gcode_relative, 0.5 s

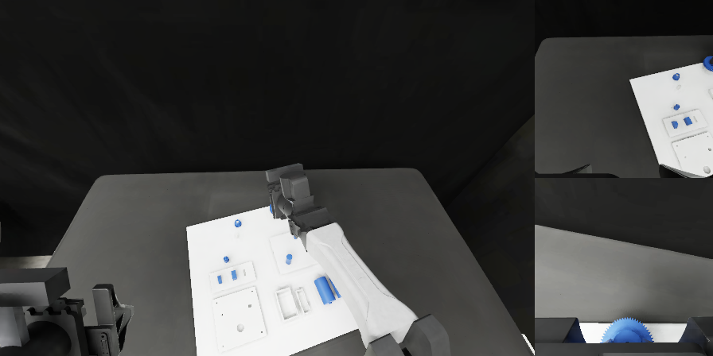R 638 -74 48, 77 19 -61, 24 -97 0, 30. L 341 243 228, 76 -2 -65, -3 -100 0, 74. Camera 269 -7 642, 63 -4 -77, -6 -100 1

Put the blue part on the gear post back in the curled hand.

T1 G91 G1 X0.2 Y-0.1 Z-0.1 A0.0 B0.0 C0.0 S0.0
